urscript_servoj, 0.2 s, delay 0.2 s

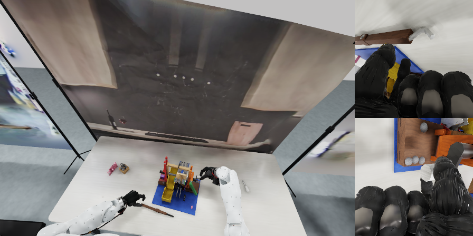R joints -66 -65 80 -78 -31 13 63, 494 -190 125, -23 88 -42, -68 16 72, 15, tips 0 -126 181, -6 -160 180, -4 -125 121, 9 -127 111, 20 -126 101. L joints 70 -20 -19 -93 25 -19 24, 328 206 44, -24 -78 -58, 97 -23 -9, 19, tips 5 125 184, -1 163 182, 1 125 124, 13 124 111, 23 124 101. Camera -57 -39 1274, 71 3 -71, 5 -100 1
servoj([-1.1440, -1.1280, 1.3950, -1.3584, -0.5483, 0.2192, 1.1051]) # right
rq_move(215) # right
set_thumb([0.000, -0.126, 0.181]) # right
set_index([-0.006, -0.160, 0.180]) # right
set_middle([-0.004, -0.125, 0.121]) # right
set_ring([0.009, -0.127, 0.111]) # right
set_little([0.020, -0.126, 0.101]) # right
servoj([1.2285, -0.3471, -0.3388, -1.6242, 0.4323, -0.3387, 0.4226]) # left
rq_move(204) # left
set_thumb([0.005, 0.125, 0.184]) # left
set_index([-0.001, 0.163, 0.182]) # left
set_middle([0.001, 0.125, 0.124]) # left
set_ring([0.013, 0.124, 0.111]) # left
set_little([0.023, 0.124, 0.101]) # left

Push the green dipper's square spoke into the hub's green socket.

rq_move(255) # right
set_thumb([-0.001, -0.126, 0.181]) # right
set_index([-0.007, -0.161, 0.180]) # right
set_little([0.020, -0.126, 0.100]) # right
servoj([1.2299, -0.3513, -0.3348, -1.6157, 0.4382, -0.3444, 0.4273]) # left
rq_move(195) # left
set_thumb([0.006, 0.126, 0.183]) # left
set_index([0.000, 0.162, 0.182]) # left
